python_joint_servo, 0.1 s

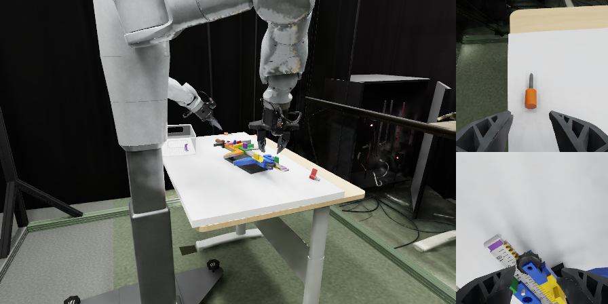R joints 14 -45 -41 -112 -99 -41 -9, 368 -93 132, 8 27 -96, -93 36 2, 41. L joints -81 28 93 -64 -47 16 -27, 419 565 42, 69 -6 -72, -9 -100 0, 32. Camera -75 -883 422, 33 89 -32, 94 -35 0
right.servo_j([0.241, -0.785, -0.709, -1.952, -1.729, -0.723, -0.149])
right.gripper.move(0.041)
left.servo_j([-1.412, 0.493, 1.632, -1.109, -0.829, 0.281, -0.475])
left.gripper.move(0.032)

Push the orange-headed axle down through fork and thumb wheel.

right.servo_j([0.242, -0.784, -0.710, -1.952, -1.729, -0.723, -0.149])
right.gripper.move(0.039)
left.servo_j([-1.460, 0.510, 1.660, -1.074, -0.806, 0.277, -0.486])
left.gripper.move(0.030)
